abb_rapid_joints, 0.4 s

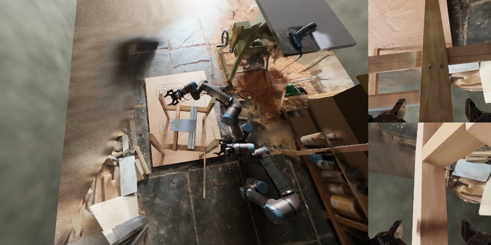R joints 49 -54 54 -148 -34 -31, 855 -574 520, 90 32 -29, -35 93 -7, 88. L joints 14 -96 109 -143 -34 -38, 467 -104 455, 89 -15 -42, 21 97 11, 88. Camera 745 5 1651, -3 -30 -95, -99 10 0
T_ROB_R: MoveAbsJ [49.3,-53.6,54.0,-148.1,-34.1,-31.1], vmax, fine, tool0;
T_ROB_R: g_MoveTo 87.6;
T_ROB_L: MoveAbsJ [13.5,-95.9,109.2,-142.7,-33.7,-37.6], vmax, fine, tool0;
T_ROB_L: g_MoveTo 87.5;

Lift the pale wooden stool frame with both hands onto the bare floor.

T_ROB_R: MoveAbsJ [50.5,-51.3,50.3,-147.6,-35.1,-29.9], vmax, fine, tool0;
T_ROB_L: MoveAbsJ [15.9,-93.4,107.5,-146.2,-35.2,-34.4], vmax, fine, tool0;
